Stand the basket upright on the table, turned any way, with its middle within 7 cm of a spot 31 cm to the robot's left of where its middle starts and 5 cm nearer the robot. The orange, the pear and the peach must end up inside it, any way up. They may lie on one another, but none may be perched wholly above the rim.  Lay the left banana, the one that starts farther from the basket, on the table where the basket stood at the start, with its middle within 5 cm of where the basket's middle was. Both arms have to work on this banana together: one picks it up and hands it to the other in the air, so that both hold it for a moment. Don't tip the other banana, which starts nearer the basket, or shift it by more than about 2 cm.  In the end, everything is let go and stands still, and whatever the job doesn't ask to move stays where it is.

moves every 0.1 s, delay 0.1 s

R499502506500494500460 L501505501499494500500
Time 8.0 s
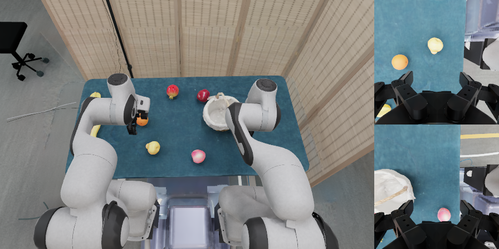C562 R565739372500600500496500400085e560654254 L439740377501600498497499400085e435654260

R498503512500489500460 L502511501498487499500
R496507526500477500463 L504524503496474499500
R495509536499468500472 L505532505494464499500
R493511543499463500482 L506538507493459500500
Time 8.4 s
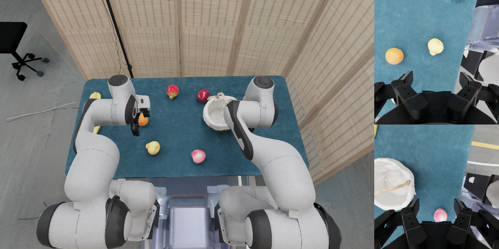C562 R562741380500600501528501404054e562651263 L439748377504600494532493406085e437652266

R493511545499460500491 L506537507492457501500
R493509545500459500500 L506537506492457502500
R494510545500460500500 L506537506491457503500
R494510545500460500500 L506537507491457504500
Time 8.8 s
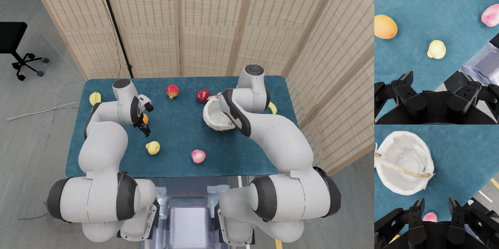C562 R559746398501600501578500437045e564647283 L441763379509599485583485446085e440648282

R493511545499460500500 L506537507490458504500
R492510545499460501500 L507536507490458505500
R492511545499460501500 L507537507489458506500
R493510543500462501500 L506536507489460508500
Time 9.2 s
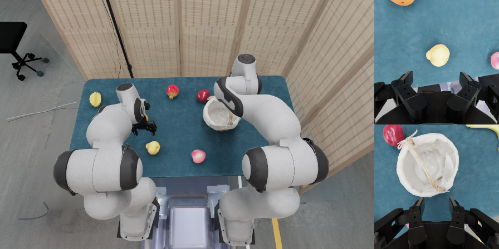C562 R555750416500600500600500493045e562648302 L444779381514596477599488508085e440647300

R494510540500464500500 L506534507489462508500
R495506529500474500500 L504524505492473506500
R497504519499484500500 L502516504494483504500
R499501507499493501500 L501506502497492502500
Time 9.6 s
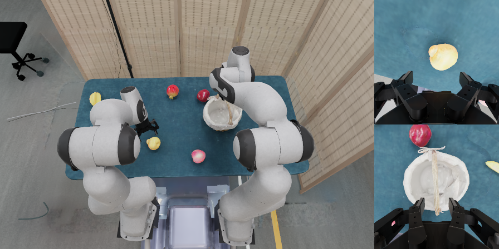C562 R552754428501600500595499532045e558650315 L445790383517594471587499549085e437649313

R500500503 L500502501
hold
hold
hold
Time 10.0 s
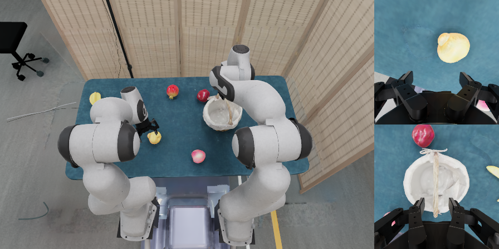C562 R552753429500600500594500533045e558651316 L445790383517594470586500550085e436649315

hold
R499504501500500500491 L501499504501500501500
R499508501500500500491 L502499508502500501500
R498519502500500500494 L505499517505500502500
R498527502 L506499521506500503500
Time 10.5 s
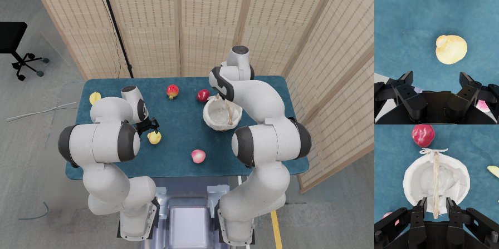C562 R552757429500600499594500533036e558652318 L446789386516595473587500550085e437649316

R499531501 L508500524506500504500
R500529501 L508500524505499504500
R500520500 L505501519504499503500
R500513501 L503501512503500502500
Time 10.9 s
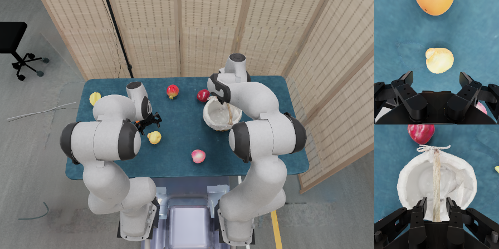C562 R552769429500600499594500533036e557653322 L448789396511597480586501550085e437650318

R499504500 L501501505
L501501502
hold
hold
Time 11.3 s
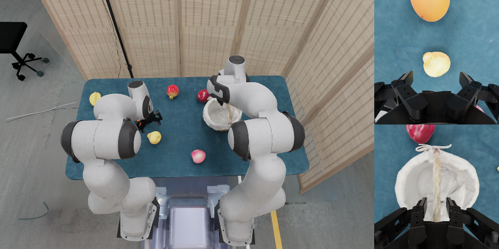C562 R551770429500600500594500533036e556654323 L448789397510598482586501550085e437650318

hold
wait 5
L500504500
L501508499
L502517497
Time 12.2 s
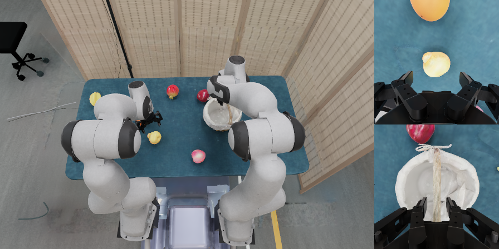C562 R551770429500600500594500534036e556654323 L449790397510598482586501550085e437651320

L502523495
L503529494
L503531495
L503529496
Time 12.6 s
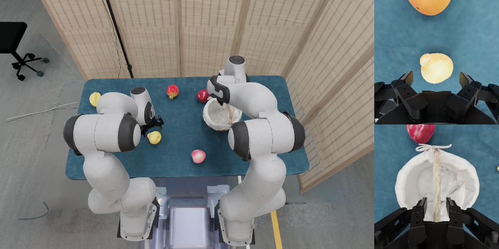C562 R551770429500600500594500534036e556654323 L450801394510598481586501550085e435653327

L502526496
L501517497
L501511498
L500503500
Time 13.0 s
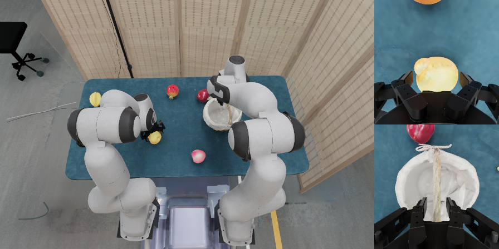C562 R551770429500600500594500534036e556654323 L451810393510598482586501550085e434656333

hold
hold
hold
hold
R500500500500500500464 L500499500500500500460
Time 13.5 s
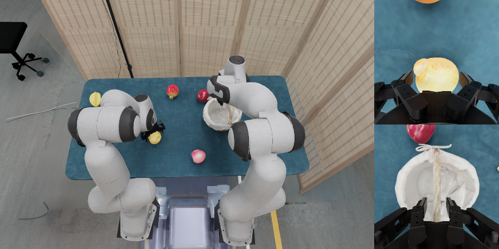C562 R551770429500600500594500534036e556654323 L451810393510598482586501550085e434656334

R500500500500500500464 L500499500500500500460
R500500500500500500467 L499494501500500500460
R500500500500500500476 L499489502500500499460
R500495500500500500485 L495477509500495499460
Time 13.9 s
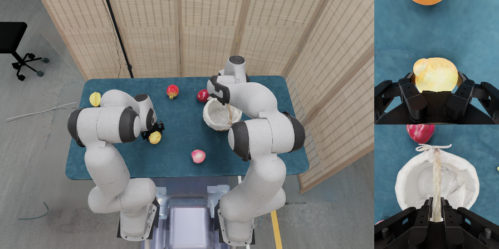C562 R551770429500600500594500534007e556653323 L450808393510598482586501550069e435655332

R500490501500500500494 L492468515500490499460
R491482499500502500493 L485461527500481499460
R483479498500504499493 L481460535499473498490
R462485495500507499493 L477462542499468496490
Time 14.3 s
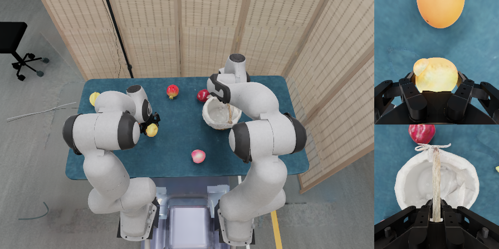C562 R548764429499600500595501531007e556653321 L444793404515598486569499572069e434652326

R449492493500510499493 L477462544498466496490
R439499493500511499493 L481465541497468496490
R439499493500511499493 L483466538496470495490
R440499494500512500493 L488478528497479496490
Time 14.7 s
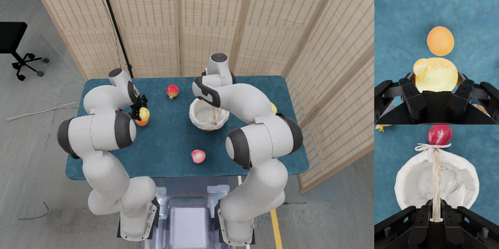C562 R524762425500600500599500516007e552652319 L435778420526596493528499596069e431652325

R440500495500512500493 L491487518498487497490
R439500494499512499493 L499496506499494498490
R438499494499512499493 L501498503
R444499495500511499493 L501500500
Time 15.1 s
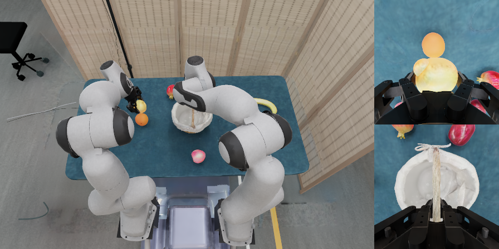C562 R499762420499600500600501499007e546654320 L432775425528596495516500599069e430653327

R451499497500510499493
R462500497500508499493
R466499499500506499493
R475505499500505499493
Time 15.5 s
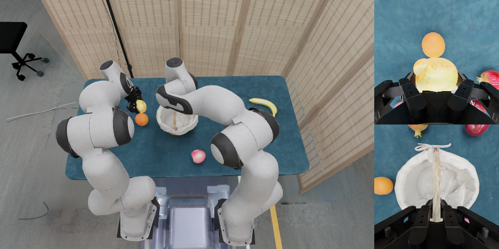C562 R481762418499600500599501487007e540657323 L432775425529596495516500599069e430653327

R480510499500504499493
R490516501
R495517502
R500512502
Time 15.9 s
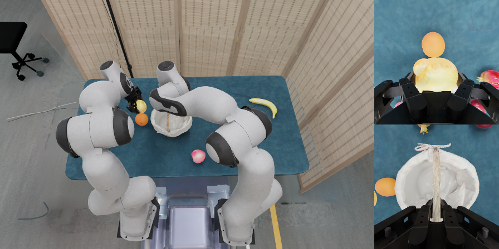C562 R475768417500600500599500484007e537659326 L432775425529596495516500599069e430653327

R500507501
hold
hold
hold
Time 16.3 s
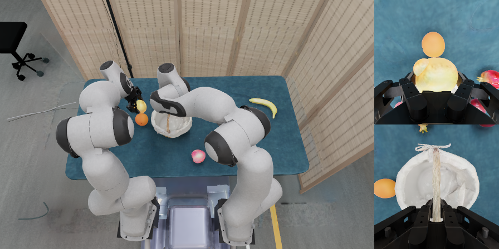C562 R475769417500600500599500484007e537659326 L432775425529596495517500599069e430653327

hold
R500501500500501500540
R500501500500501500540
R500493500500500500540
R500485501500500500540 L500499500
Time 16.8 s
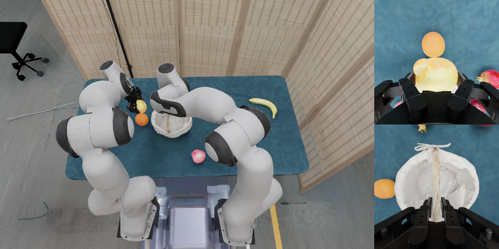C562 R475769417500600500599500483026e537659325 L432775425529596495517500599069e430653327

R504473494500503499540
R507466486499507498540
R515472466500516496540 L503499499
R522482450501524494533 L507499499
